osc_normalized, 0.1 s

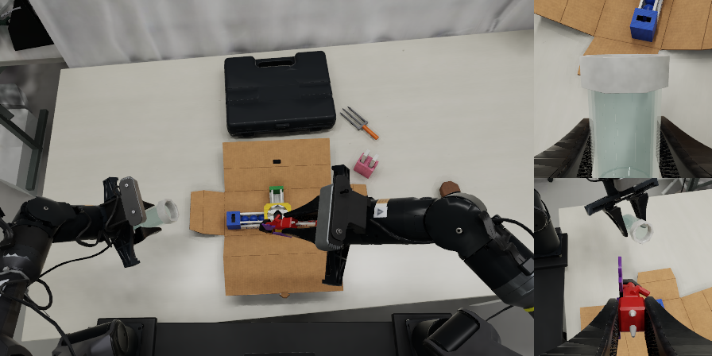R 160 -31 317, 16 81 -56, 99 -15 6, 17. L 224 237 147, 28 -47 -84, -94 -32 -14, 40. Camera -2 1 868, 39 1 -92, -1 -100 -2

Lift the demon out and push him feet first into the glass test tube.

[0.000, 0.000, 0.000, 0.000, 0.000, 0.000, 1.00, -0.039, -0.143, 0.062, -0.062, -0.037, -0.107, 1.00]
